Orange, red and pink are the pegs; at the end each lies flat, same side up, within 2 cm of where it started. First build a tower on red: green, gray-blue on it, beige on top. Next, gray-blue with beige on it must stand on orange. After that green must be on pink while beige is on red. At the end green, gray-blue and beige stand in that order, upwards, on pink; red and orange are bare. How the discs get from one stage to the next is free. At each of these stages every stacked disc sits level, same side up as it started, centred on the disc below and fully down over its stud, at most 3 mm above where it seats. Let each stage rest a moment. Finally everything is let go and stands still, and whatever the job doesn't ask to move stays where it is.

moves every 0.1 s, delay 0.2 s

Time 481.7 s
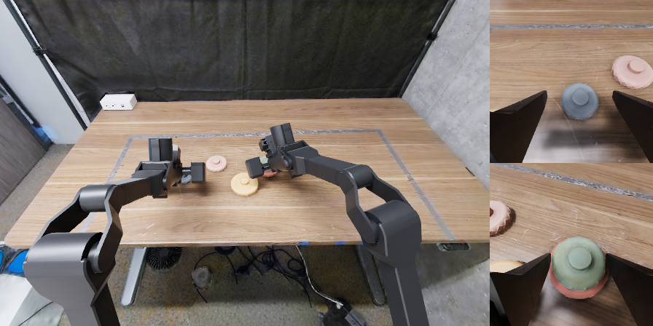C546 R519653390474571565593500537076 L448648378499566575600500502082

R519478495500503500500 L500521502
R537478492500507500500 L500515501
R555486488500511500500 L500506500501500501468
R564494486500513500500 L500502500501500501468
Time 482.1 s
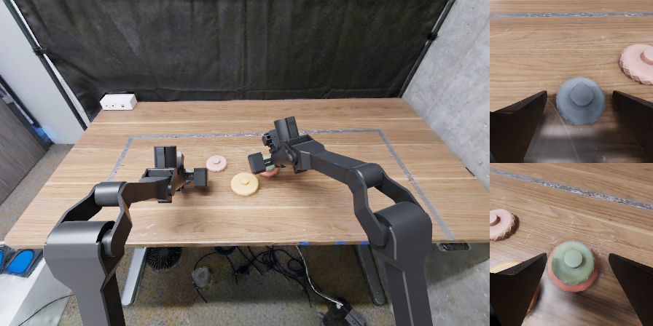C546 R522647390474571565593500536079 L449656380499566575600500501082

R568501485500513500494 L499500500500500500483
R567504485500513500494 L499500500500500500492
R566507485499513500500 L502491500500501500492
R566509485499513500500 L505482500500502500492
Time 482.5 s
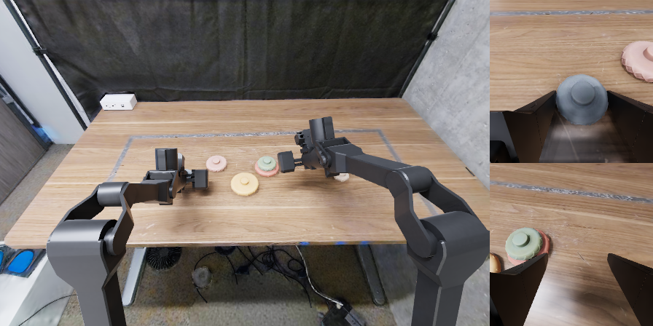C546 R549643384487571569598500518073 L449657380498565576600501502058

R559510487500512500500 L523472502500507500490
R553512488500511500500 L539466504500511500490
R537510492500507500500 L558470506501515500490
R524506495500504500500 L567477506501516500490
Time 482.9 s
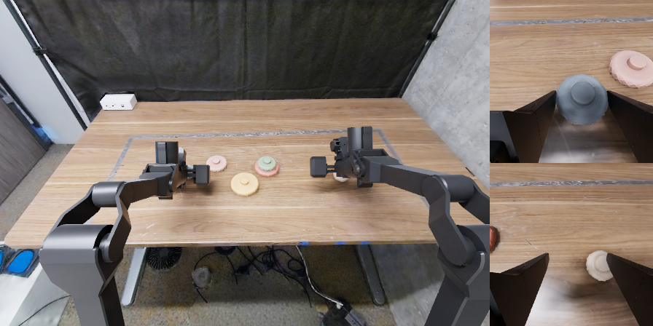C546 R575647379499571570600500500073 L454650380502566575600501496058

R510503498 L573486506500516500490
R503501499 L574491507500516500490
L569497506500515500490
L564501506500514501490
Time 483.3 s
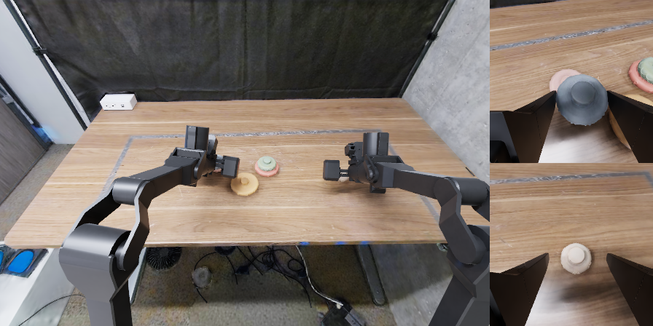C546 R583649377503571570600501495073 L477642382517565574597501477058

L545502505500510500490
L529503503500506500490
R499502499 L512502501
L504500501
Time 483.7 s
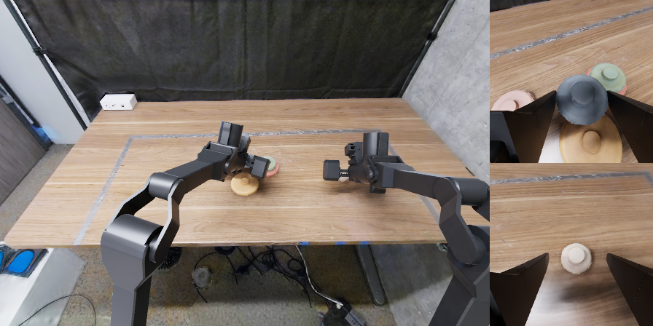C546 R583649377503571570600501495073 L503643384531566569591500458058

hold
hold
hold
hold
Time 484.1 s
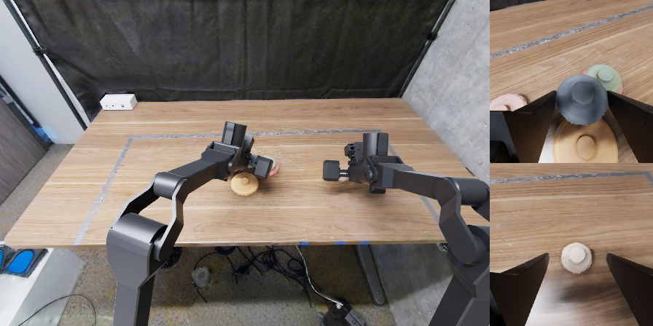C546 R583649377503571570600501495073 L505643385532566568590500457058

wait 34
L508499503
L517499506
L528500509
L534501512501500499490
L529503511
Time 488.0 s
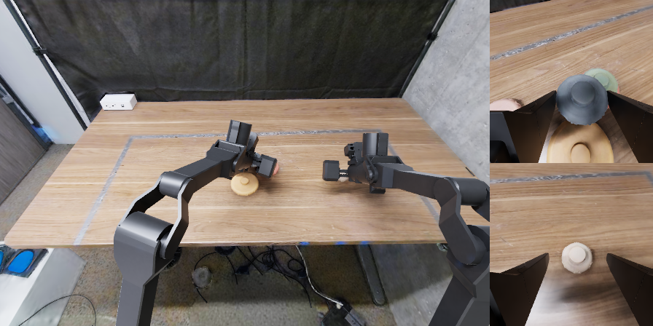C546 R583649377503571570600501495073 L510643386532566568590501457058

L522504508
L510506504
L504507502
L501508501
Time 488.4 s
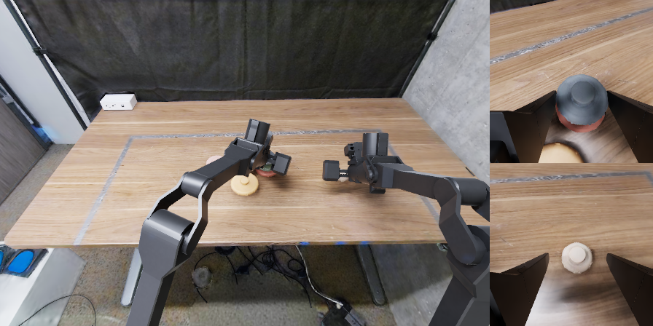C546 R583649377503571570600501495073 L520644390533565569590501456058

L501508500
L500509500
L500508501
L500505500
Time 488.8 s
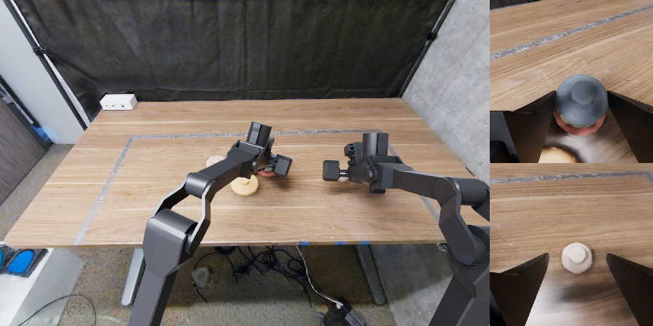C546 R583649377503571570600501495073 L521647390532565569590501457058

hold
L499503499
L499503500
hold
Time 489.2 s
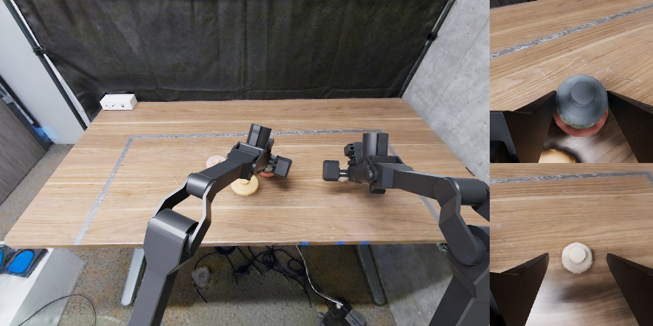C546 R583649377503571570600501495073 L521648390532565569590501457058

L500502499
hold
L499502500
L500503499
L500502499
L500503499
L500502500
L500502500
hold
L499502500
L499502500
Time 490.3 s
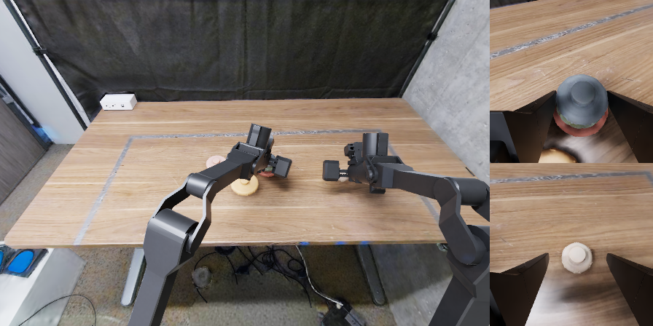C546 R583649377503571570600501495073 L521648390532565569590501457058

L500502499
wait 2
R500504505 L499502500499500500517
R500506511 L499502500499500500517
R500513511 L499493499500500500513
R500519508 L499484499
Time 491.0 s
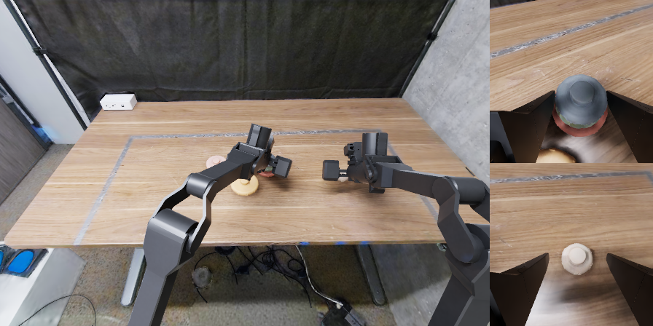C546 R583650378503571570600501495073 L521649390532565569590501457070

R501518504 L489472495500498500500
R501514501 L479463491500495500500
R500506500500501500467 L461464485500492500500
R500502500500501500467 L451468480500490500500
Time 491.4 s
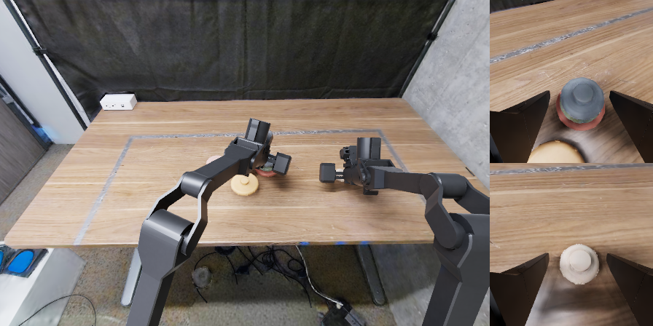C546 R583656380503571570600501495073 L518641389531565569591501458074

R500500500500500500482 L444477477500490500500
R500500500500500500493 L442481476500490500500
R499492500500499500493 L441488475500490500500
R498484500500498500493 L440490475500489500500
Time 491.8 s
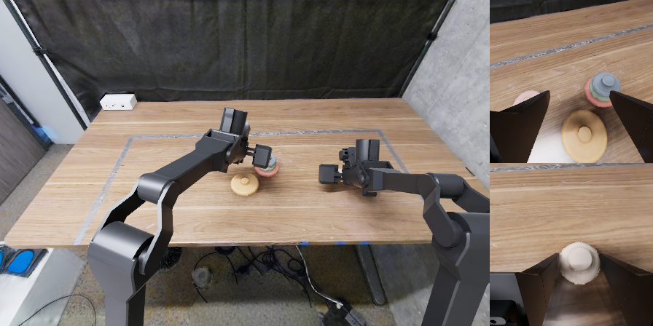C546 R583657380503571570600500495048 L498629381521566572596501471074

R483470501500494500490 L440494475501489500500
R470461502501490500490 L440496475501490500500
R450463504501487500490 L446500478500491500500
R440469505500486500490 L453501481500492500500
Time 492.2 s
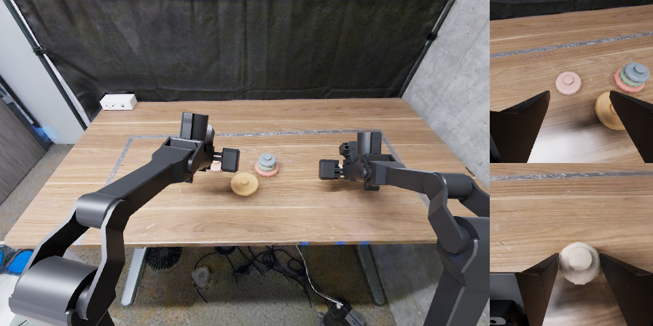C546 R579649381500571570600500500048 L474626371510565575599501486074

R432479506500485500490 L468502486500495500500
R431485506500485500490 L480502491500497500500
R436493506500486500490 L490501496
R440498506500488500490 L497500499
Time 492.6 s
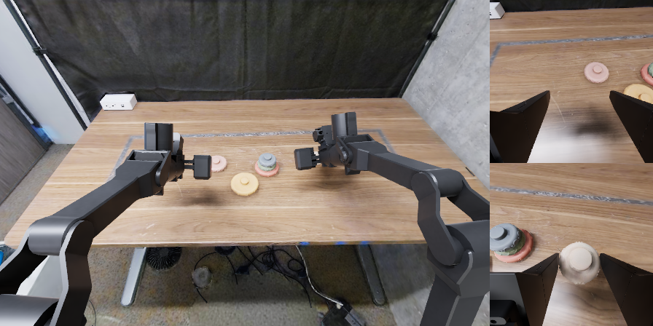C546 R554638383486571569598500520048 L457626365503566575600501496074

R458502504500491500490
R473503503500494500490
R489503502
R496501501
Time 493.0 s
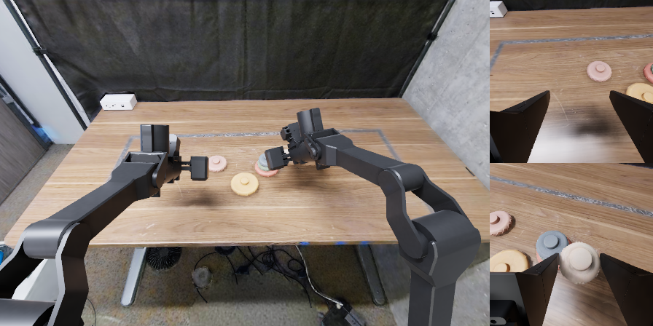C546 R533638385475571566594500535048 L455626364502566575600501497074

hold
hold
hold
hold
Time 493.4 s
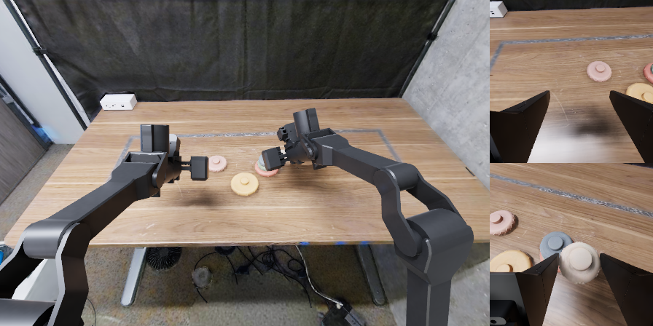C546 R531638385474571565593500537048 L455626364502566576600501497074

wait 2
R494499502
R488499505
R479500509
R473502512
R478503510
R483503507
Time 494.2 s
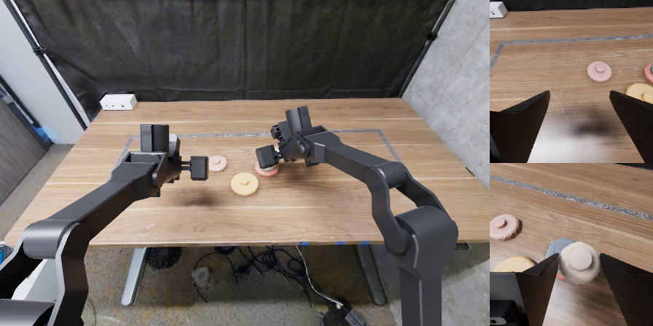C546 R526638388474571565593500537048 L455626364502565576600501497074

R492505504
R497505502
R500507501
R500508500
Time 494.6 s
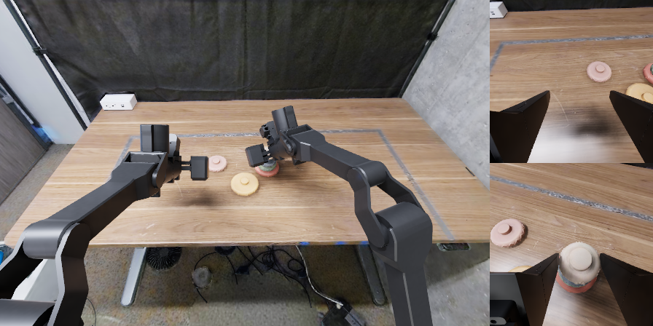C546 R520640390474571565593500537048 L455626364502565576600501497074

R500509500
R500508500
R501504501
hold
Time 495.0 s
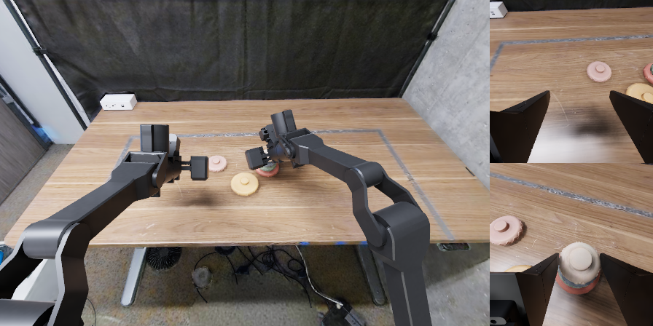C546 R519643390474571565593500537048 L455626364502565576600501497074

hold
hold
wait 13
R500500500500500500518
R500500500500500500518
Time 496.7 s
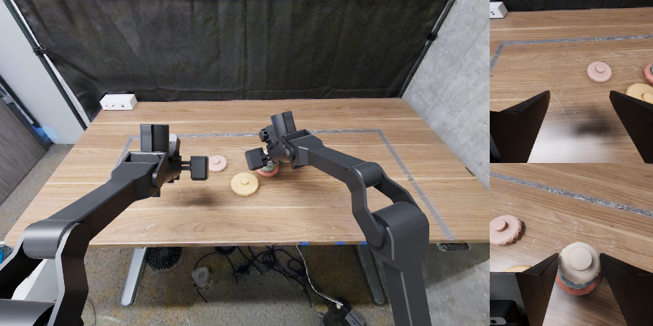C546 R519644390474571565593500537048 L455626364502565576600501497074

R500501500500500500513
hold
hold
R499498500
